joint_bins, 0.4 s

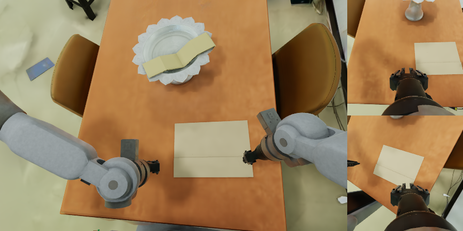R joints 48 24 -123 114 107 -40 6, 316 -273 66, 1 26 -97, 41 -88 -23, 19. L joints -18 -67 92 -127 -149 -29 -72, 286 39 78, 30 2 -95, 5 -100 0, 20. Camera 159 -186 849, 36 20 -91, 8 -98 -18

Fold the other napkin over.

137 138 104 141 166 166 176 50 143 107 118 147 131 125 120 50
